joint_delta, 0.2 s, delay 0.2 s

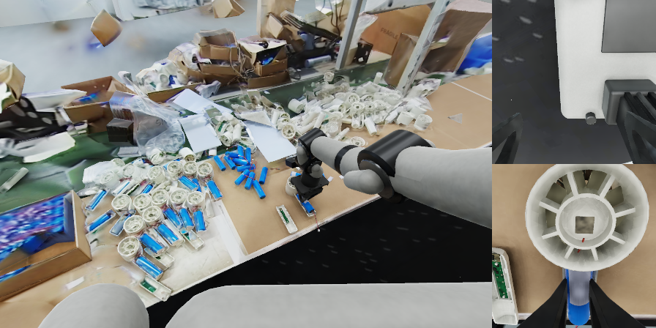R joints -41 -8 -21 -25 -3 60 -24, 542 -139 39, -1 2 -100, 42 -91 -2, 18. L joints 51 17 -1 -95 1 42 1, 77 186 -209, 0 0 -100, 0 -100 0, 89. Torso joints 701. Base. Camera 64 62 694, 70 -1 -72, -1 -100 0

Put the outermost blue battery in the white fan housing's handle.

R502502501498498500501514 L500500500500500500500499 B500500500
